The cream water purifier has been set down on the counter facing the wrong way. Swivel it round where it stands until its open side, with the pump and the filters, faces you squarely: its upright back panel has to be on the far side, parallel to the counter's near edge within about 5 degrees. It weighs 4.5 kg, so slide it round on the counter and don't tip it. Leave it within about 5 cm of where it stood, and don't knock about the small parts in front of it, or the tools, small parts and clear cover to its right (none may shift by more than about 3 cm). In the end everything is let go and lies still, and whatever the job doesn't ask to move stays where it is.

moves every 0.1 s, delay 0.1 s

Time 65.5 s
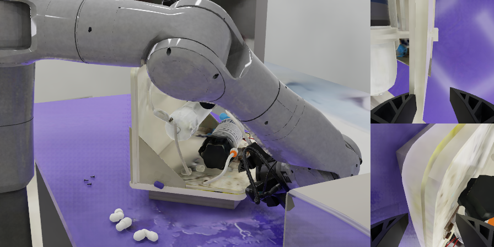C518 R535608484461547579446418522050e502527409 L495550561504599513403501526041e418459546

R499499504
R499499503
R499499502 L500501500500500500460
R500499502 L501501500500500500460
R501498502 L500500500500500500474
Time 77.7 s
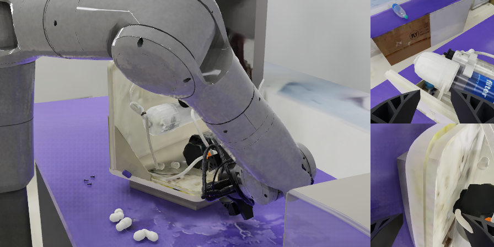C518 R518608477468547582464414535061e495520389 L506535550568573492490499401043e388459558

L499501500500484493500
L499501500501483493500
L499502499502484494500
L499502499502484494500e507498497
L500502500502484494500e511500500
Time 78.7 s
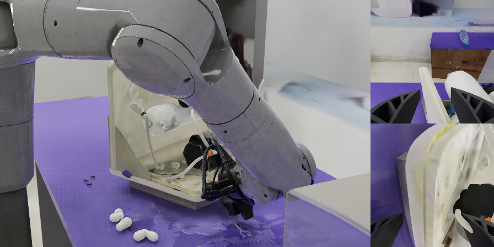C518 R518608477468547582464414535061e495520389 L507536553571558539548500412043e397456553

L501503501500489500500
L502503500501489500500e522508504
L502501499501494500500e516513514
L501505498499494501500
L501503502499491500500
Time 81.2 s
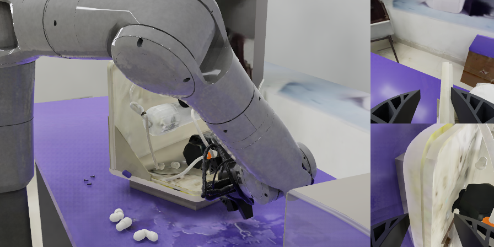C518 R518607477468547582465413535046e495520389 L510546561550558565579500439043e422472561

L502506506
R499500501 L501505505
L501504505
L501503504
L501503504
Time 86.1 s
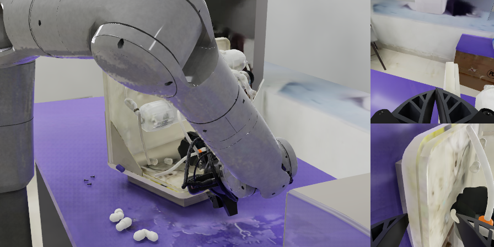C518 R512605477472548583472413540049e490518382 L519546563560557556568500426010e419475566

R490500499499503502500 L508504499499505501491e500510509
R490500500499502502500 L508504498499505501491
R500500500500500500500 L500500500500500500491
R500500500500500500500 L500500500500500500491
R504502500 L496502499
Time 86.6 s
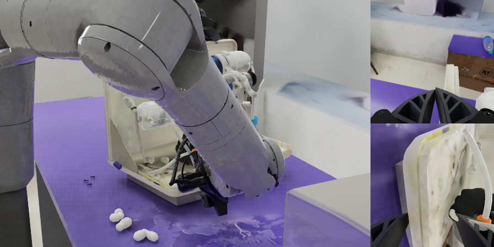C518 R510605477474548584474413541049e488518379 L522546564563557553564500423010e418476568

R507502499 L491503499
R507502499 L491503500
R502503499 L495505498
R499504499 L498505496
R499504499 L498505496
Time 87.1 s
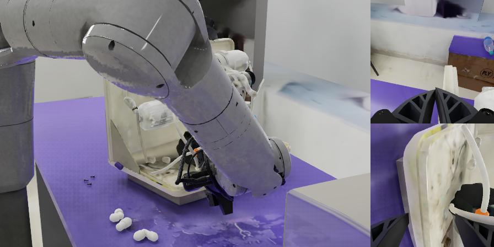C518 R512605477474547584475412541049e489518380 L520545564564556553564500423010e417476568

R499505499 L497507496
R499507499 L497507496
R499507499 L497508497
R498507498 L497509498
R498508498 L497509497
R498509498 L497510497
R498510497 L497510497
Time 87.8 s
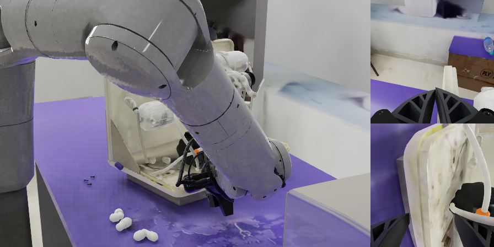C518 R512605477474546585475412540048e490518381 L520546565564556553564500423010e417476568

R497510496 L497510496
R497511496498500500514 L497509496499501502540
R497512496497500500513 L497509496499501502540
R497514494496499500507 L493513498499500503539
R497515492496499500500 L491516500499500504519
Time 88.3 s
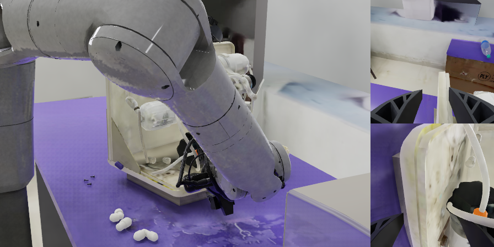C518 R512605479474545586474412539059e490519382 L520545564566554552563499422052e416476569

R497514492496500501500 L494512501499500504506
R497513492496500501500 L495511501499500503500
R497513492496500500500 L495510501
R497513492496499500500 L495510500
R496513492496499500500 L496510500499500503500
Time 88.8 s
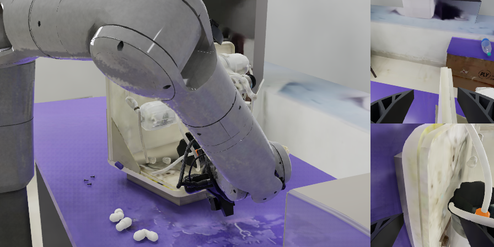C518 R512606478474546585474412540060e491519382 L520546564565555552563499422057e416476569

R497509495 L497508500
R498506497 L498505500
R499503498 L498503500
R500502499 L499502500
hold
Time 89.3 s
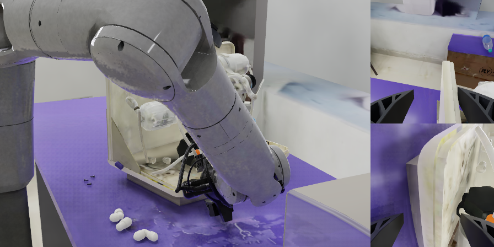C518 R512608477474548584475413542060e491519382 L519548564564557552563500422057e416477569

hold
hold
hold
R499499502501500500486 L501501502500498500483
R499498504501499500486 L502502503500497500483
R499497506501499499492 L503503502500498500490
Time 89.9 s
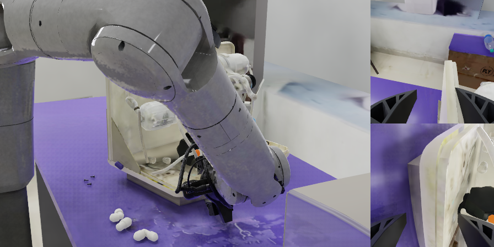C518 R511609477473548584475413541047e491519383 L519548565563557553565500424042e417477569

R500497507 L503502501
R499497506 L502502501500498500500
R500496506501499499500 L502502501
R500496506 L502501501
R501496506 L502501501500499500500
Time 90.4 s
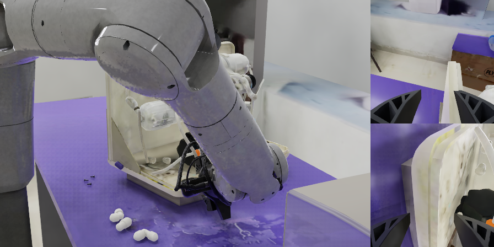C518 R511608479473548584473413541046e492519384 L520549566561557554566500425041e419477568

R501497504501499499500
R501497503 L501500499501499500460
R502498501 L501499499501500500460
R501498501 L501500499500500500474
R501498501 L499500502500499500491
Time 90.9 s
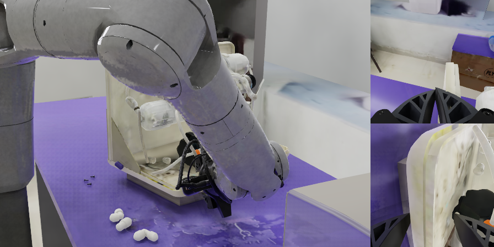C518 R511608480472548583472413540046e492519384 L521549566561557555567500425010e420477568

R501498501 L499500501500499500491
R501498501 L499500501500499500491
R501497501 L498497501
R500495501 L497494501
R500494501 L496492501
R499493501 L497490500
R499494501 L500491500
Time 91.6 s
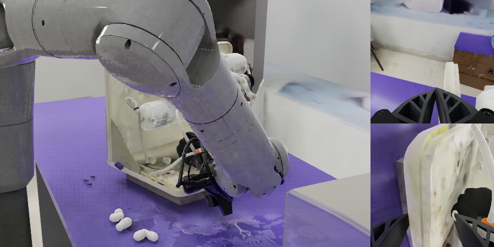C518 R511607480473548583471413541047e492519384 L518549567559559555568501427010e419477568

R499495502 L503491499e497502503
R499495502 L504491499e498502503
R499495502 L504491498
R499495502 L505491498
R499496502 L505491498
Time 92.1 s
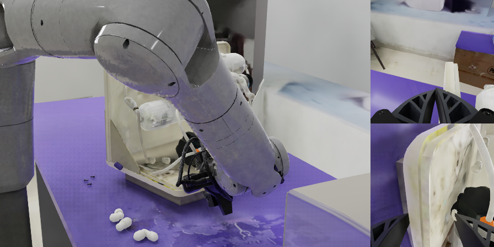C518 R511606480473548583472413541048e491518383 L518549567559559555568501427010e418478569

R499496503 L505492498
R499496502 L504492499
R499497502 L504493499
R500497503 L503494500
R500497503 L503495500
R500497502 L502495500
R501498502 L501497501
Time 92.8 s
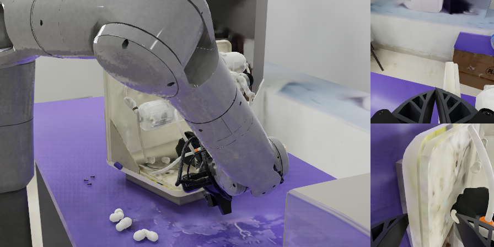C518 R510606480472548583472413541049e491518383 L519548566560558555567501426010e418478569

R501498502501500500507 L501498501
R502498501
R501499501
hold
hold
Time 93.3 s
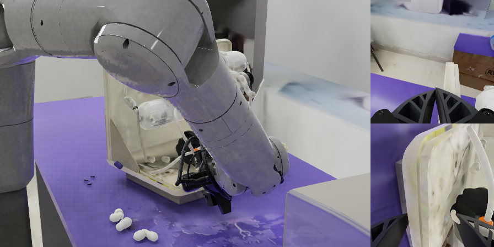C518 R511606480472547583472413540049e491518383 L519547566560558555567500426010e418478569

hold
R500499500 L501500500500501500491
R499499500500501501500 L502500500
R497499500 L504500499500503500491
R495499500500502501500 L505500499500503501491
R495499499 L506501499500504501491
R494499499499502501500 L507501498500505501491
R493500499499503502500 L508502497500506500491
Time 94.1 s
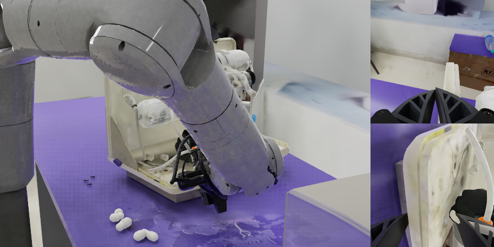C518 R508605480473547584475412541050e490518381 L522546565564557551562500422010e418478569

R492500499499503502500 L508503498500505500491
R491500499499503502500 L509504498500505501491
R490500500499503502500 L509505498500506501491
R490500500500503502500 L509505497500506501491
R491500500500503502500 L508505497499506501491
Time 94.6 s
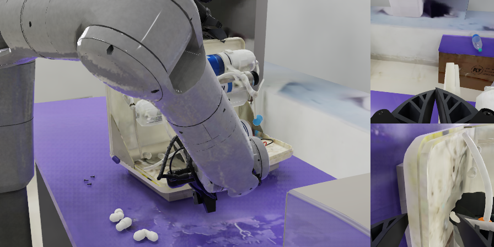C518 R504605481476547585480412543050e488519378 L528546564569557544554500416010e417479570

R490500500499503502500 L508505497499506501491
R491501500499503502500 L508505496500506501491
R490500500500503502500 L508505496500505501491
R490500500499503502500 L509505495500505501491
R489501501499503502500 L509505495500506501491
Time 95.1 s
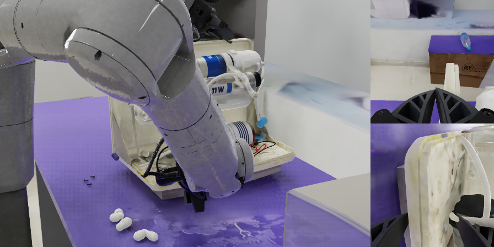C518 R500605481480547586485412545050e485519375 L533546561574557536543501410011e418480571

R490500501500502502500 L508504495499506501491
R493500500 L504504497499503501491
R493501500499502501500 L503505497499503501491
R492502501 L505504495500504501491
R492501501500502502500 L505504495500504501491
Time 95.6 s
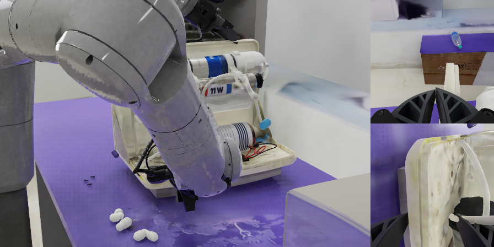C518 R498605482482547586488412546050e484519374 L536546560576557531537501407010e418480571

R493501501 L505504496499503501491
R492501500499501502500 L504505495499503501491
R492501500 L503505495499503500491
R493501500499501501500 L503504495500503500491
R495500500 L502504497
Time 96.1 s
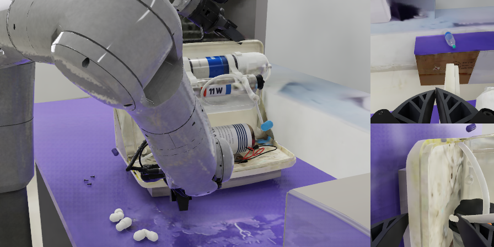C518 R496605483484547587491412546050e483520373 L539546558578557527532501405010e419481571

R495500500 L502505497499502501491
R495501500500501501500 L502505497
R495501500 L501505497499502501491
R494501500 L501505496
R494501500499501501500 L502505496499502501491
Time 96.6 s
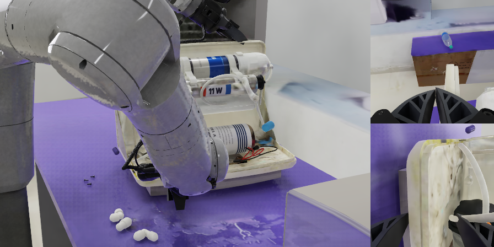C518 R495605483485547587492412546050e482520373 L540546558578557524529501404011e419481571

R494501500 L502505495
R495501500 L501504496499502501491
R495501500500500501500 L501504495
R494501500 L501504495499502500491
R494501501500501502500 L502504495499503500491
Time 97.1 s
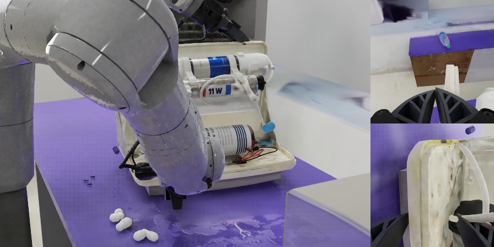C518 R494605483486547587493412547050e482520372 L541546557579557522527501404010e420481571

R494501501 L502505495
R494501500 L501505497499502501491
R494501500 L500505496
R495501500 L499505497
R496501499 L498506498
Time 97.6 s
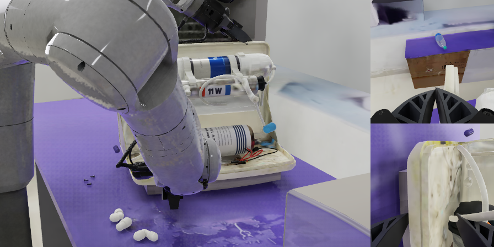C518 R493605484486547587495412546050e482520372 L542546556580557520524501403010e420481571

R496501499 L498506497
R496501499 L498506497
R497501499 L499505498
R498501499 L499504498
L499504498
L499503499
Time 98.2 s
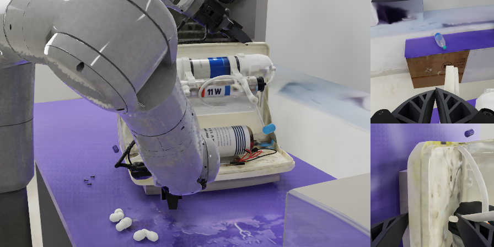C518 R492605484486547587495412546050e482520372 L542546556580557520524500403010e420482571

L499503499
L499502499
L499502499
L499502499
L499502499
hold
R501501501 L499502500
R501502501 L499504500
R501503500 L499505501
R500503500 L499506501
R500503500 L499506501
